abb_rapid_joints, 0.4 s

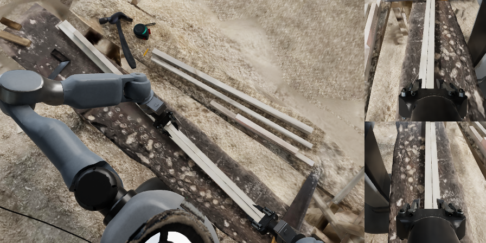R joints -121 2 53 124 27 -12 -38, 241 -207 82, 5 54 -84, 100 -9 0, 43. L joints 151 5 -89 -112 -29 5 48, 291 228 84, -2 -55 -84, -100 4 0, 38. Camera 123 46 1211, 20 16 -97, 63 -77 0
T_ROB_R: MoveAbsJ [-121.0,1.7,52.7,123.6,27.0,-11.7,-37.6], vmax, fine, tool0;
T_ROB_R: g_MoveTo 42.7;
T_ROB_L: MoveAbsJ [150.8,5.5,-88.7,-112.3,-29.0,5.1,48.5], vmax, fine, tool0;
T_ROB_L: g_MoveTo 38.3;

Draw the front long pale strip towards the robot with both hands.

T_ROB_R: MoveAbsJ [-123.6,1.2,49.6,121.6,25.6,-7.7,-33.5], vmax, fine, tool0;
T_ROB_R: g_MoveTo 43.1;
T_ROB_L: MoveAbsJ [153.2,9.7,-87.0,-110.0,-27.6,2.3,46.0], vmax, fine, tool0;
T_ROB_L: g_MoveTo 37.5;
